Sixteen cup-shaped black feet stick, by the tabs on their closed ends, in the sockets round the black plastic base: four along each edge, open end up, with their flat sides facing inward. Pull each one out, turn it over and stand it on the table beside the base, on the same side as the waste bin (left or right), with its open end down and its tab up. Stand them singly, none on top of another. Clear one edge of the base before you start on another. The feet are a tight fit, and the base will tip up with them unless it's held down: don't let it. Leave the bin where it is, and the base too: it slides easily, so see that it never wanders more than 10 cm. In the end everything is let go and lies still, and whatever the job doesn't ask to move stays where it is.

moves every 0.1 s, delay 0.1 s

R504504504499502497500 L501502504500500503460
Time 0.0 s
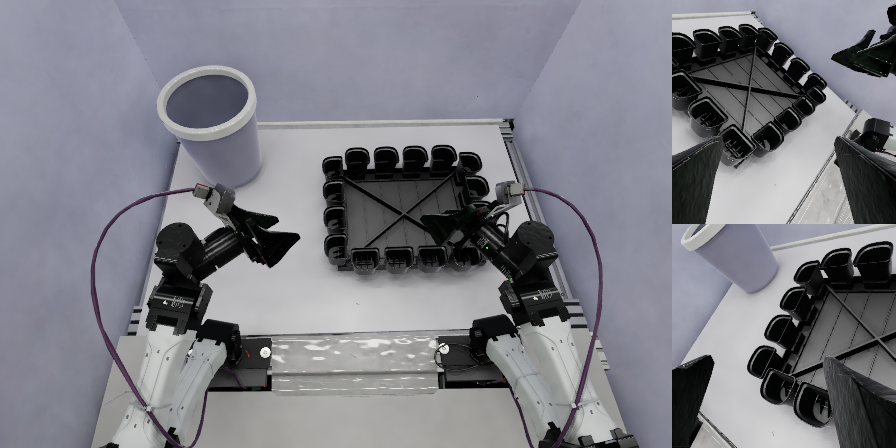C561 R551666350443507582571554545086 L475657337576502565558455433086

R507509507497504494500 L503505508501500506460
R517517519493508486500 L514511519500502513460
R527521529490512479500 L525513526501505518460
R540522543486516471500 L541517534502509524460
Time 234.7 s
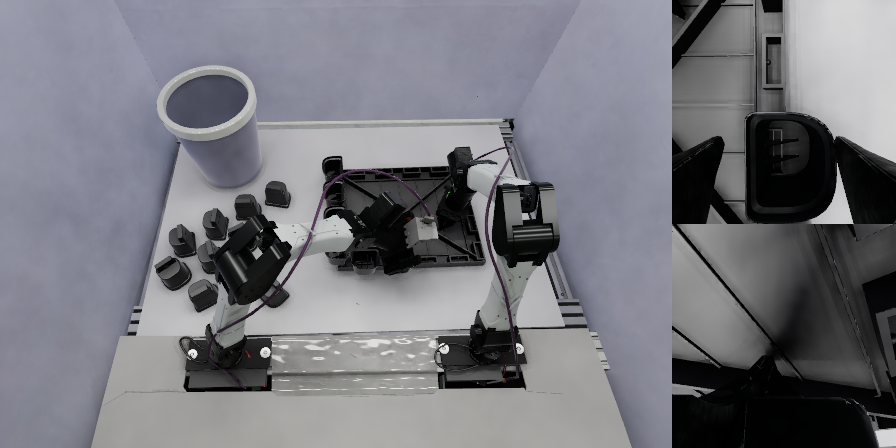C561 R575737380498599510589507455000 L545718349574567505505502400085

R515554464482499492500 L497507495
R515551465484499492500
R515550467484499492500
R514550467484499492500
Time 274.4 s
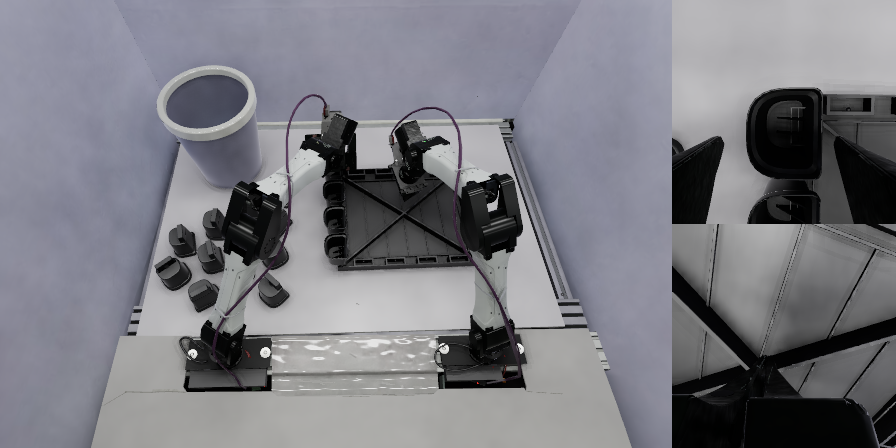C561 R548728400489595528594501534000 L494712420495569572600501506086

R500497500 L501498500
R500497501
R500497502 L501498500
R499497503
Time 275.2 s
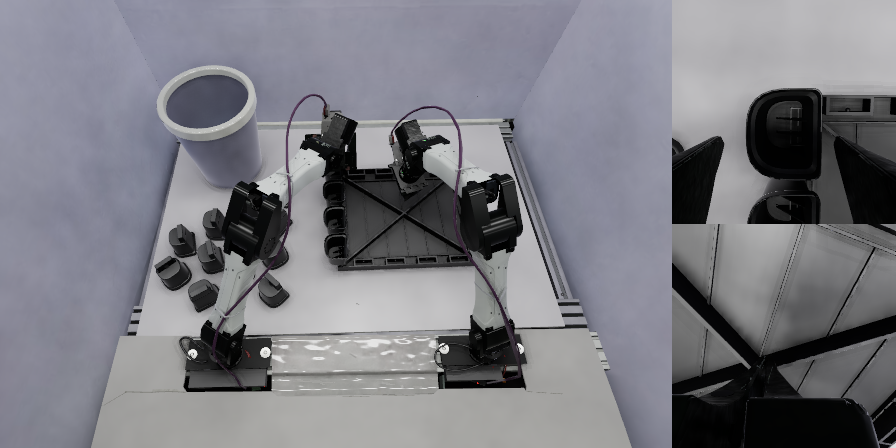C561 R548728400489596527594501534000 L494712420495569572600501506086

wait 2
R498509503 L501503502
R496518504501501500500 L501506503
R496524504 L501511505
R496525504 L502516507
R498524500500501500500 L502520508
R500522498 L501524509
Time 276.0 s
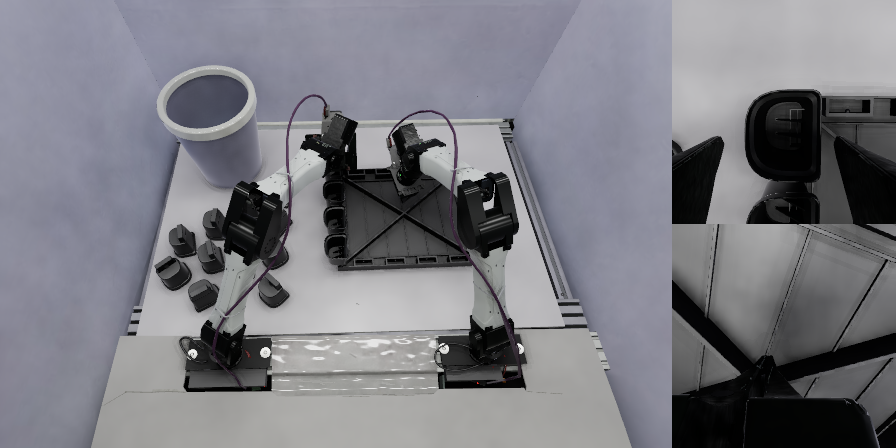C561 R547732401489596527594501535000 L494713421495569572600501506086

R502522494498501499500 L501522509
R503522491496501499500 L501521509
R503522489495501498500 L501518508
R504522488494501498500 L501516507
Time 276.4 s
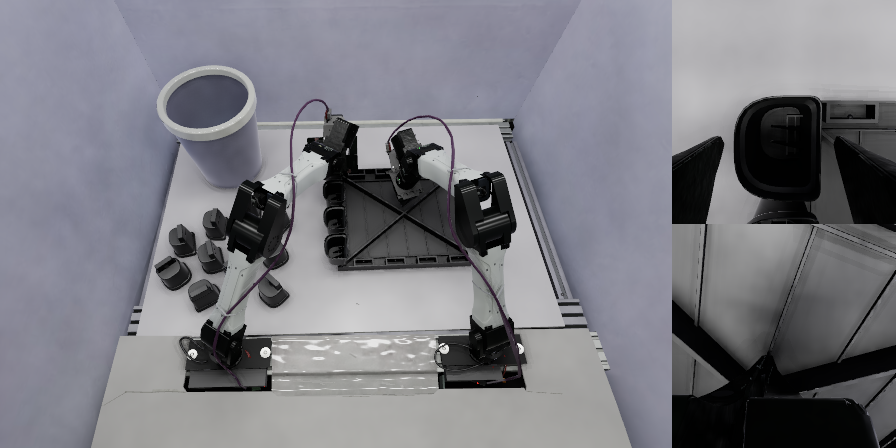C561 R547736400490596526594501535000 L495717422495569572600501506086

R505527484493502497500 L500513505
R506531481491501497500 L499510505
R508537476489501496500 L499508504
R509543471486501495500 L499509503
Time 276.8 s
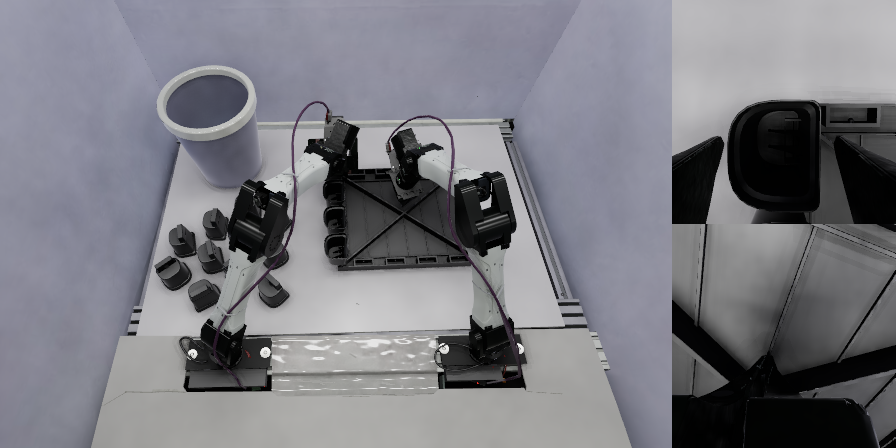C561 R547736400490596526594501535000 L495719423495569572600501506086

R513553462482502494500 L499509503
R516563452477502492500 L499509503
R522577437471502490500 L498509502
R527591421464502487500 L497509501
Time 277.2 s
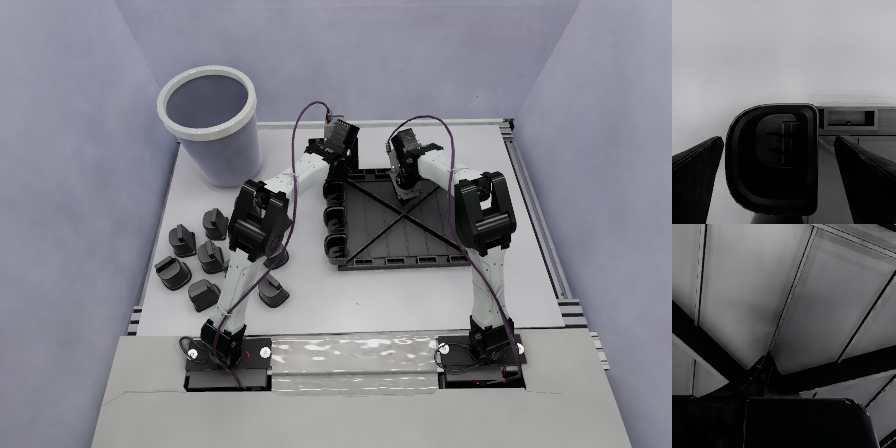C561 R547736400490596526594501535000 L496719424496568573600500506086

R527590422464502487500 L497506500
R525583425467502488500 L498505499
R525583427467502488500 L499505498
R525583427467502488500 L500505497
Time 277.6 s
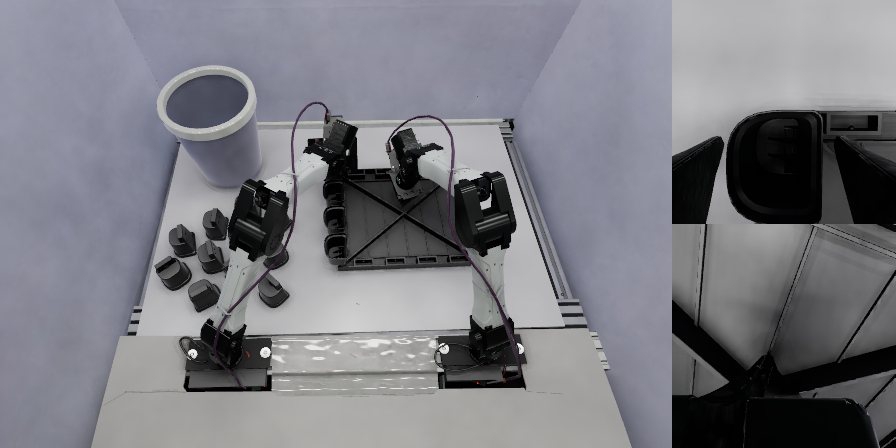C561 R547736400490596526594501535000 L495720425496568573600500506086

R525583426467502488500 L500504497
R525583427467502488500 L500502498
R525583427467502488500
R525583427467502488500
